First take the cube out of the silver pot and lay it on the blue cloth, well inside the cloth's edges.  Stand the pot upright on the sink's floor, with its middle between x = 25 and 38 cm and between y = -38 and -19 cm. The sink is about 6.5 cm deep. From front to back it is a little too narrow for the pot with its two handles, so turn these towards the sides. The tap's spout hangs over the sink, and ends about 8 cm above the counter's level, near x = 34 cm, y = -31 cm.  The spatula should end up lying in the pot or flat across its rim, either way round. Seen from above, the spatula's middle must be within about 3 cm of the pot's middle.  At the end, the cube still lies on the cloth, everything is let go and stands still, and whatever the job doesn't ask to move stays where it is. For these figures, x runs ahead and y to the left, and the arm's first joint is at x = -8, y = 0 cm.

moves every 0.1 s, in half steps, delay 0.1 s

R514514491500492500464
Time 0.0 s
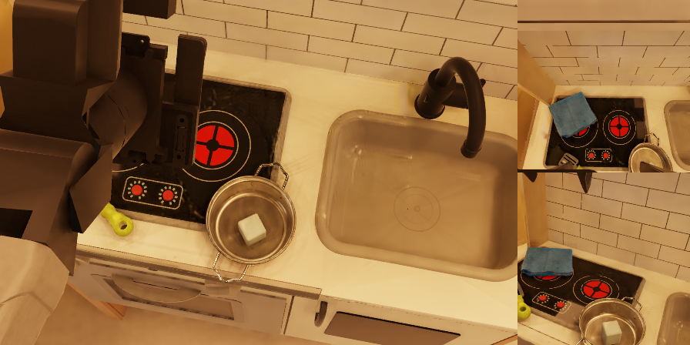C569 R475642316511573568599501483074

R526528483500486500464
R541550472500476500478
R543578460496466499500
R533586460492460500505
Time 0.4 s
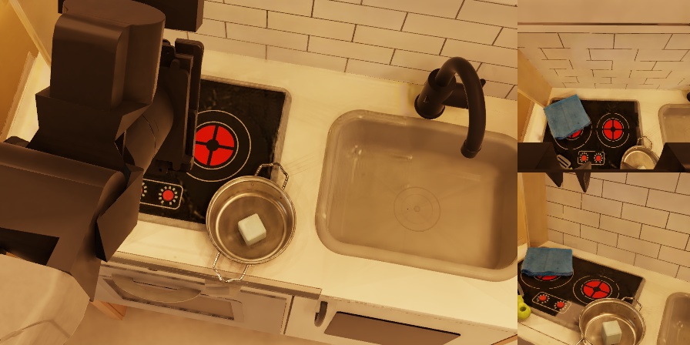C569 R483644313508571570599501487040

R528586463494454501500
R527580467498452502500
R529582467498452502500
R530588464498450502500
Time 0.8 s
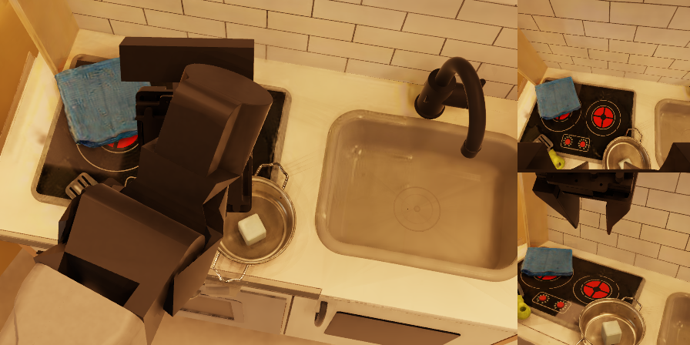C569 R491653307498571570600501502038

R528596463495450503500
R524598462495450505500
R521594461495452505500
R512588462494456507500
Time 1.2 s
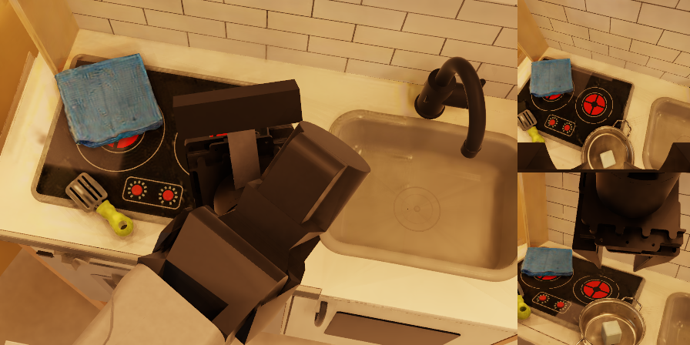C569 R499661303489571569598499517038

R501580459494460509500
R492572461492466510500
R485562464492472510500
R484552468491476512500
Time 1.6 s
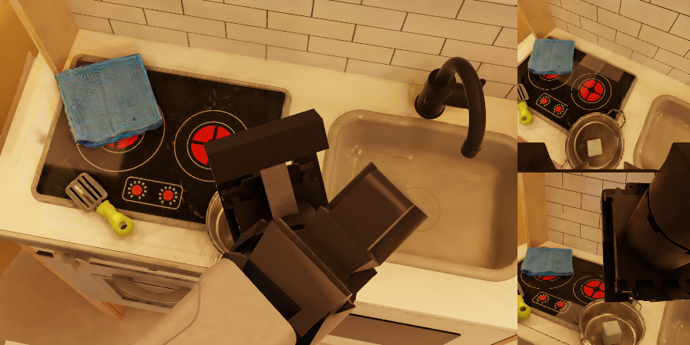C569 R505669300479571567594497533038

R483546472493480513500
R485542472493484513500
R489536477493486513500
R489532477493488513500
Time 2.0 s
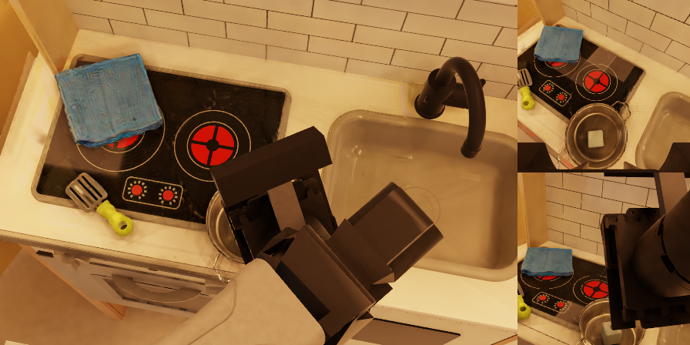C569 R506673298474572565592497540038

R490532479493488513500
R488528481494490511500
R485522483496492511500
R483518486495494513500
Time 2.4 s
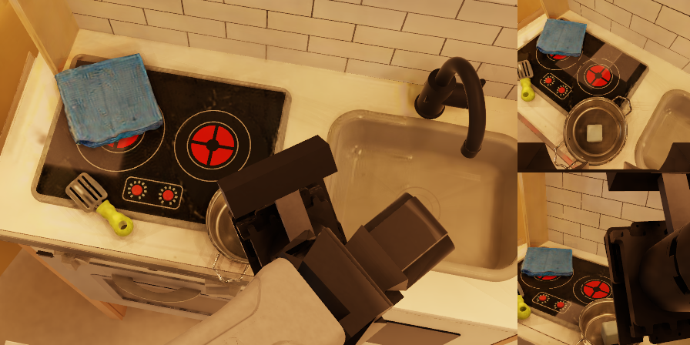C569 R507675297472572564590497543038

R481518486495496513500
R481518486493496513500
R481520486493498513500
R484516488493498513500
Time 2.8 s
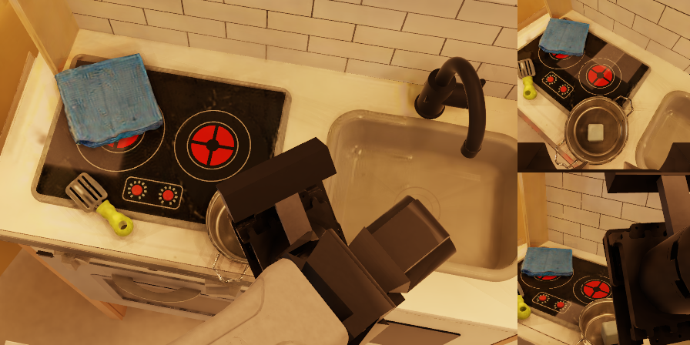C569 R507676296470572563589498545038

R488510491496500509500
R493504494
hold
hold
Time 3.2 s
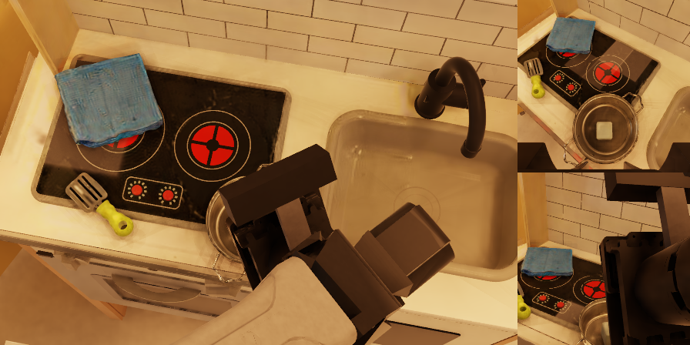C569 R505677295466572561589503545038

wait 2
R494514517
R487526532
R480544547
R474560556500500498500
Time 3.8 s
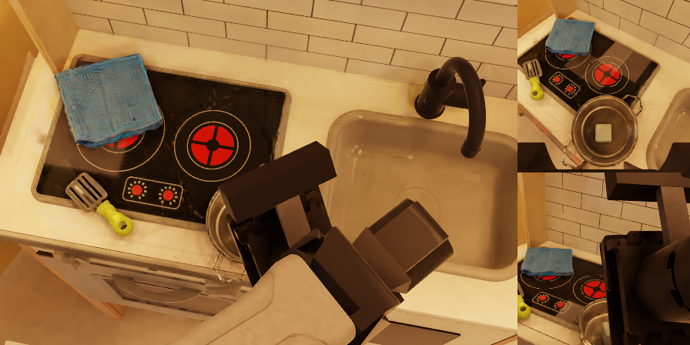C569 R504678297466571562589503545038

R478564546
R490556539
R500544529499506496500
R503536523499506494500
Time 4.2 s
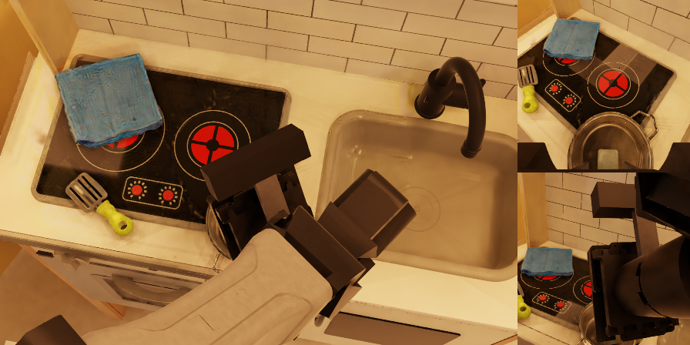C569 R500685303463570561588505548038

R501530513497506493500
R501524504497506495500
R500522498495506495500
R500520498495504497500
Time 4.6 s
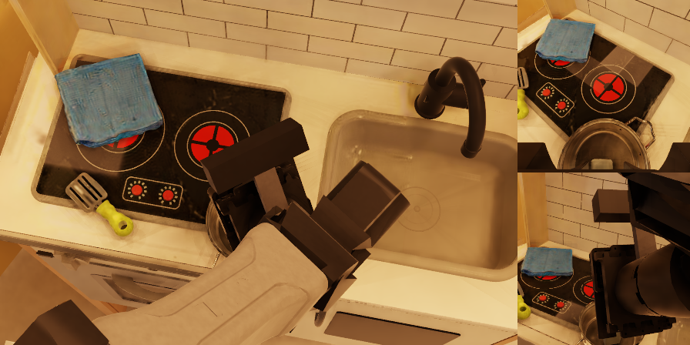C569 R500686306465570562588503547038

R499520496495504497500
R499520496495504497500
R497518495495504497462
R498512498497502497462
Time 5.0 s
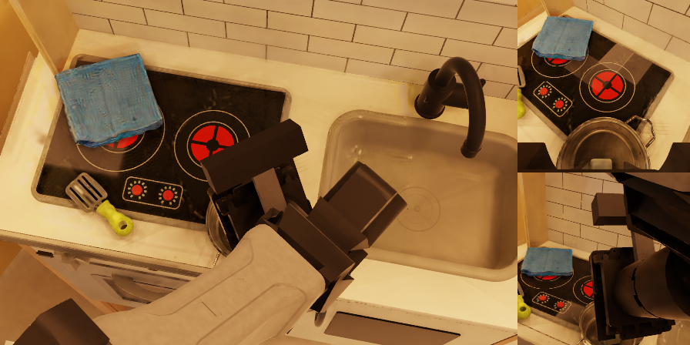C569 R500688305466571561589503545023

R502506500498502498477
R502504498498500498480
R501504496498500500480
R501504496498500500480
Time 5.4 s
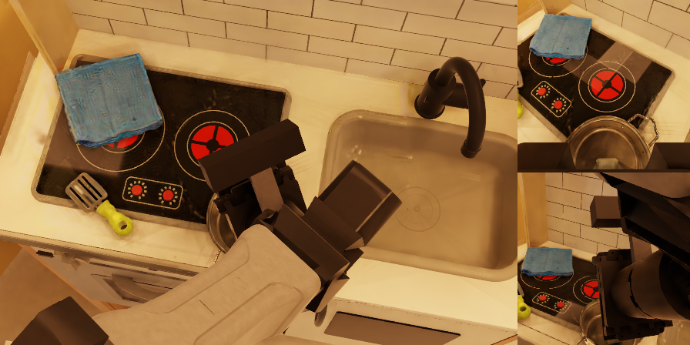C569 R500688306467571562589503545021

R498488498
R498470498
R496444501
R493418503
R495422503
R497430505
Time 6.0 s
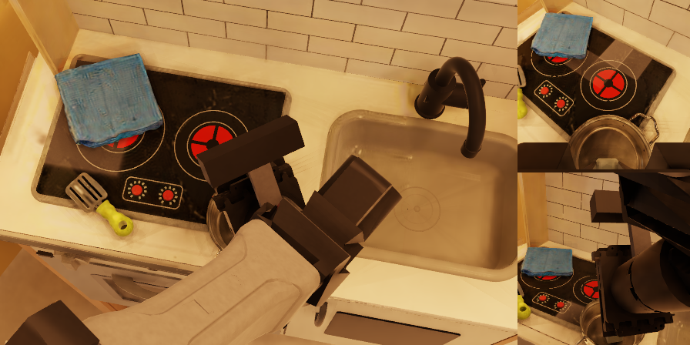C569 R500686306467573560589504545021

R495450503
R494462501
R495462503
R497460505
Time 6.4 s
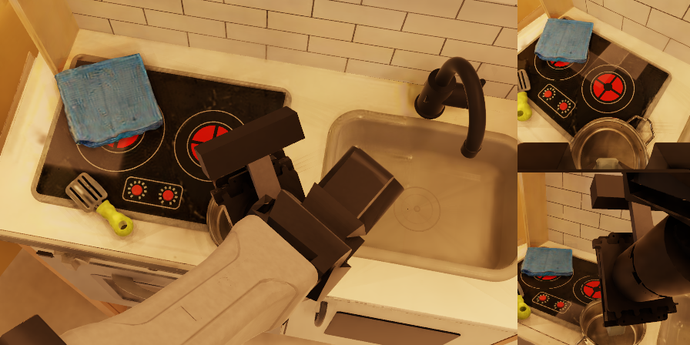C569 R499683305467574559589504545021

R498462508506498499490
R500470508506498499490
R497486505
R494498501
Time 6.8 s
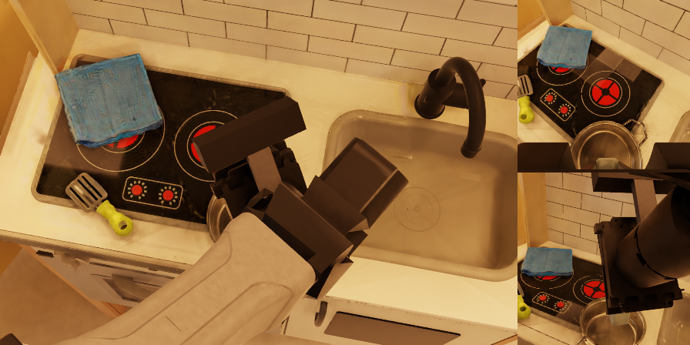C569 R500679306469573561590502545021

R494502501
R496502501
hold
hold
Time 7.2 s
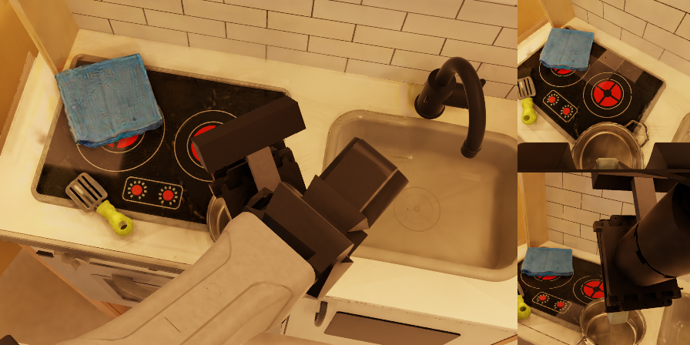C569 R499678306467572561589503545021

hold
hold
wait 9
R484502517500508500490
R467504532500514500490
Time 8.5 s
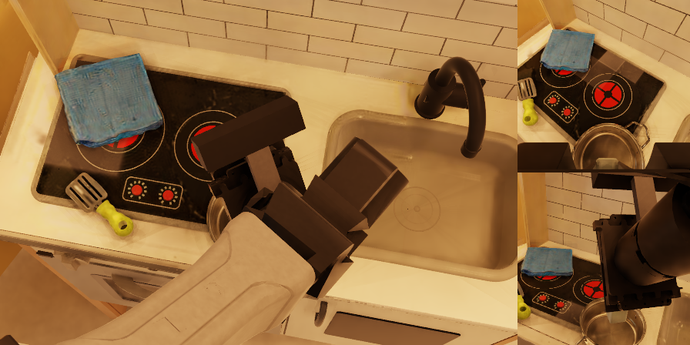C569 R499678307467572561589503545021

R448504550500522500490
R445498556500532498490
R454490564501540494490
R460484571504546493490
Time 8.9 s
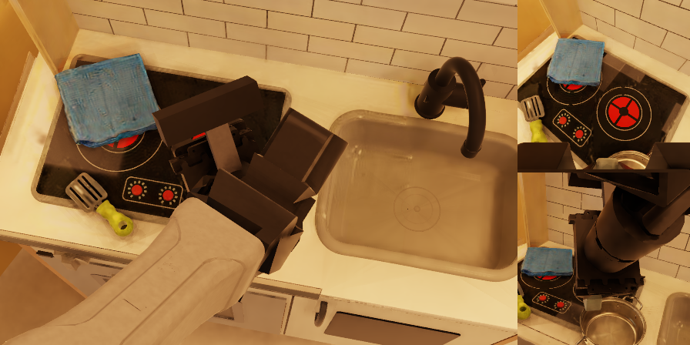C569 R488680313467573560591506542021

R464486572506548493490
R465488570505550495490
R483490550505542495490
R483492552505542497490
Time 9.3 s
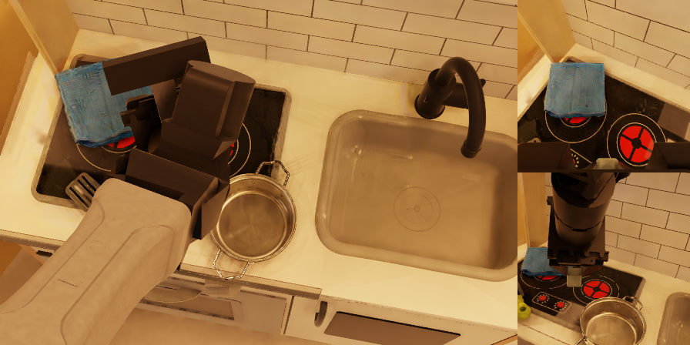C569 R477679323477574564595504530021

R476496554503544497490
R464500564503546497490
R472500555502536498490
R478498563507538497490
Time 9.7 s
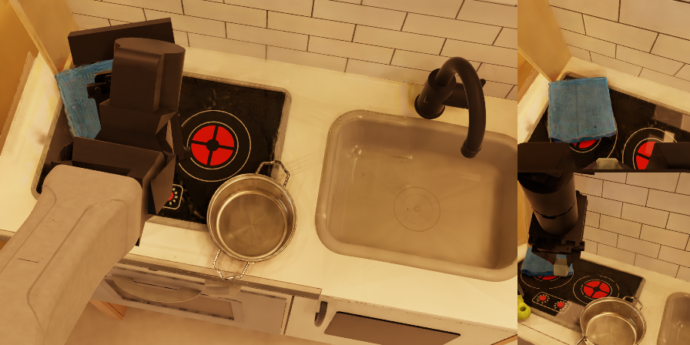C569 R469681329486575565598503518021

R483496570509538498490
R478498575509538496490
R474498564509530498490
R484502554509526498490
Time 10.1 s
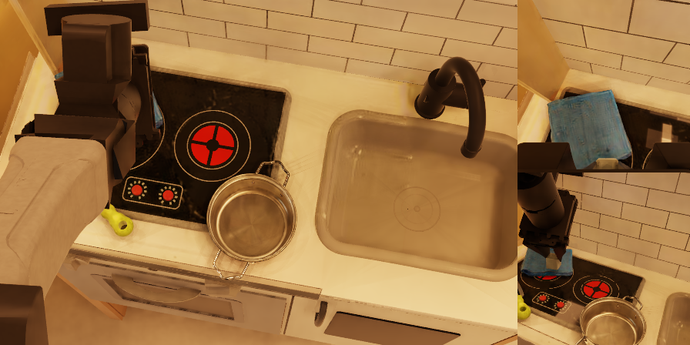C569 R463683336494576565600502506021

R497504544509524498490
R499508543509520498490
R496506538509516498490
R494502538509512498490
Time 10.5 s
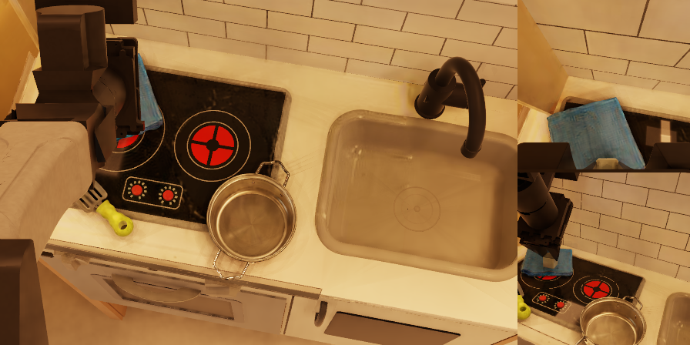C569 R460686340499576565600502500021

R499494535511512498490
R500496531509510498490
R500500529508510500490
R498504528506508499490
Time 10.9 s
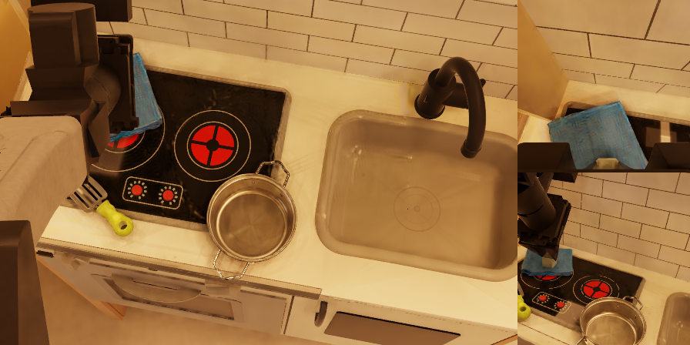C569 R459687342500575566600501498021

R497510526506508499490
R498508520504508499490
R499508514502508498490
R502508509500508498490
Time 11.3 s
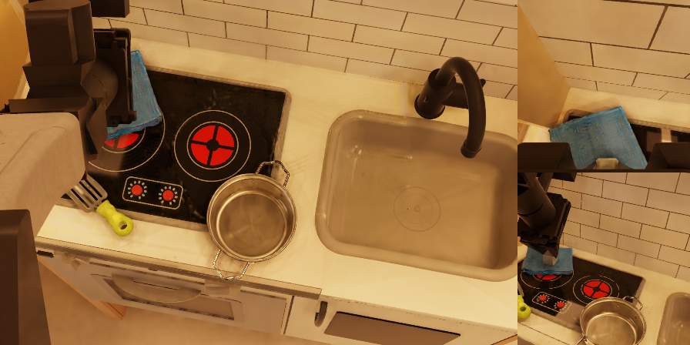C569 R458687344501573568600501497021

R502508509500506500490
R502508509500506500490
R502508509500506500490
R503508505498506500490
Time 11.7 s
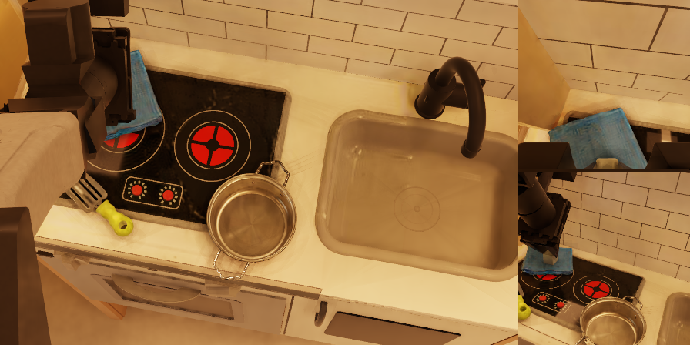C569 R458687345501573569600501497021

R502508500
R503508497
R503508495
R502508492
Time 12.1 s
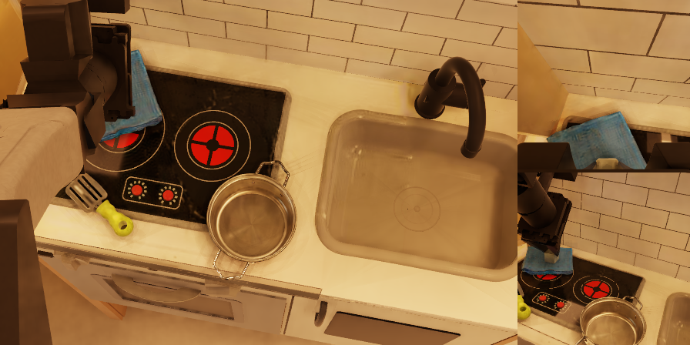C569 R458687346503572569600502494021

R501508494
R501508494
R501508494
R501508494
R501506494
R501506494498500500524
R501506494498500500524
R501506494498500500523
R501498496
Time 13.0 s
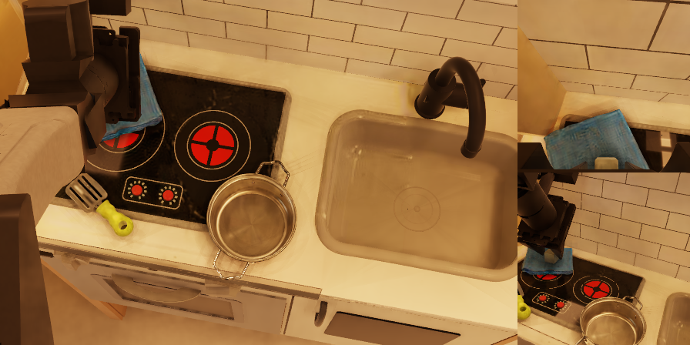C569 R458689346503574568600501494043

R500486500
R500486502
R500486502
R501470496504498501500
R500454492502496500500
R503430474498488500500
R504414460494478501500
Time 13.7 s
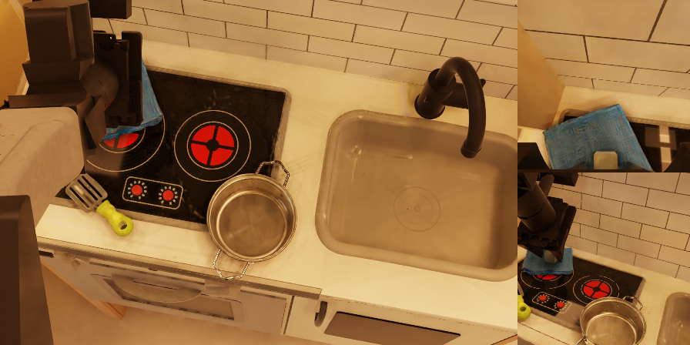C569 R459688344504575566600501494045

R505426446490464500500
R509444439484456501500
R510466435480450500500
R507480430478446499500
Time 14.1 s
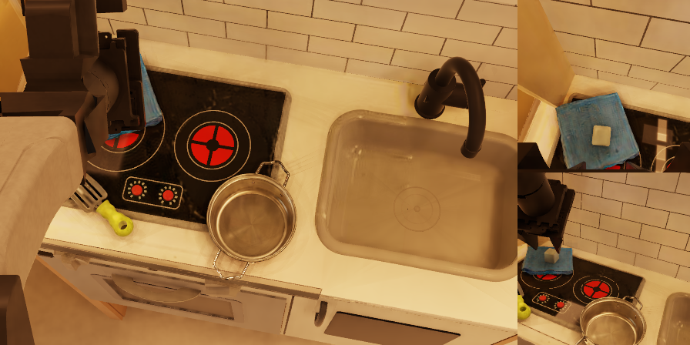C569 R461680334495580560600500508045

R502480431478442497500
R502474435482442498500
R501472437484442497500
R505470440486442497500
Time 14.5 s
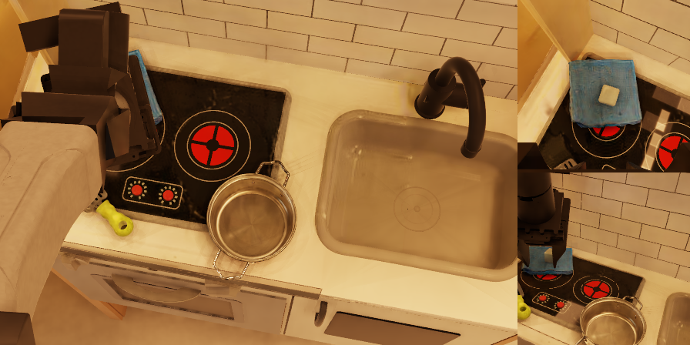C569 R463681324485587547596501529045

R507468440487442495500
R507468446489446494500
R504470462495456495500
R502470470498462498500
